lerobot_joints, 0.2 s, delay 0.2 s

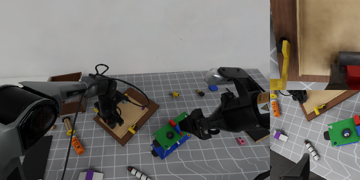R joints 39 59 -57 10 59 20, 186 -106 281, 31 46 -83, 35 -87 -34, 100. L joints -25 119 -72 2 56 11, 323 160 33, -10 7 -99, -64 -76 1, 30. Camera 11 38 597, 66 2 -75, 0 -100 -3
{"right_j1.pos": 39.0, "right_j2.pos": 59.2, "right_j3.pos": -57.4, "right_j4.pos": 9.7, "right_j5.pos": 59.4, "right_j6.pos": 19.5, "right_grip.pos": 100, "left_j1.pos": -25.2, "left_j2.pos": 119.3, "left_j3.pos": -72.5, "left_j4.pos": 2.3, "left_j5.pos": 55.5, "left_j6.pos": 11.2, "left_grip.pos": 30}

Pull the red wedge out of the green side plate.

{"right_j1.pos": 39.0, "right_j2.pos": 59.2, "right_j3.pos": -57.4, "right_j4.pos": 9.7, "right_j5.pos": 59.4, "right_j6.pos": 19.5, "right_grip.pos": 100, "left_j1.pos": -25.3, "left_j2.pos": 119.2, "left_j3.pos": -72.8, "left_j4.pos": 2.5, "left_j5.pos": 55.6, "left_j6.pos": 10.7, "left_grip.pos": 50}
